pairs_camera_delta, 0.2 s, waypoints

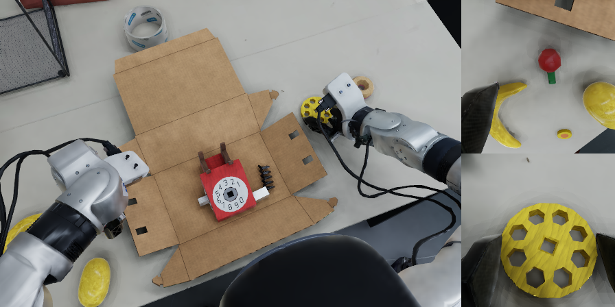R 172 -85 745, -51 -31 80, 75 -61 24, 61. L -210 97 610, -16 45 88, 67 70 -24, 80. Camera 674, 0 -36 -93

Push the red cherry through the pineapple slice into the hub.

R: position x=+0 y=+0 z=+0 rotation rx=+0.1 ry=-0.1 rz=-0.1 grip=-41 | L: position x=-11 y=+5 z=+14 rotation rx=-7.7 ry=-9.0 rz=-7.0 grip=+2
